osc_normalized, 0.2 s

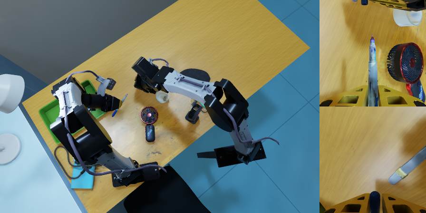R 382 147 41, 29 41 -87, -37 -79 -49, 9. L 303 246 82, 1 -73 -69, -48 -60 63, 7. Camera 48 107 868, 25 -4 -97, -18 -98 -1

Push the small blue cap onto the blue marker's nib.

[-0.025, 0.025, 0.010, 0.098, 0.050, -0.123, 1.00, -0.005, 0.000, -0.003, 0.009, 0.005, 0.000, 1.00]
